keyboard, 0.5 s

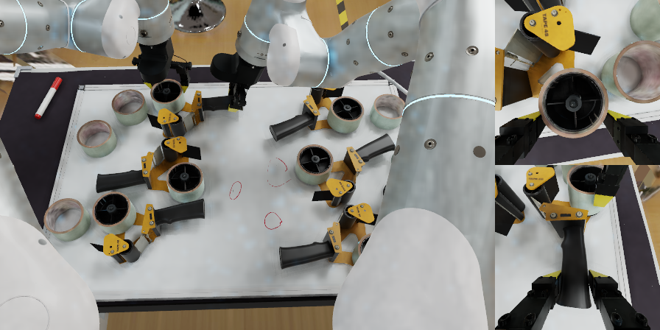R -44 845 699, -31 95 -1, -3 0 100, 42. L -210 829 739, 3 100 1, -99 3 13, 82. Camera 894, 0 86 51, 100 0 0

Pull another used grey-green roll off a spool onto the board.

R> a1 s1 x23 L> a1 r63 s1 x34
